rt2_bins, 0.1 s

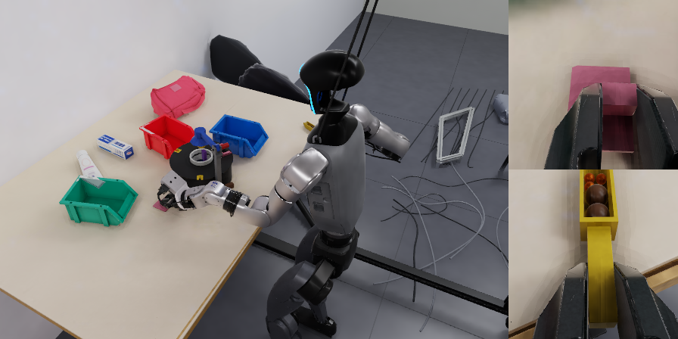R 158 -379 11, 82 -29 -50, -34 -94 0, 12. L 411 201 17, 87 4 -49, 6 -100 1, 16. Camera -285 827 881, 40 -66 -64, -85 -52 0

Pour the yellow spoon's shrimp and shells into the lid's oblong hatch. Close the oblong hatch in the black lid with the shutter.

0 128 128 128 128 128 128 255 128 128 128 128 129 128 255
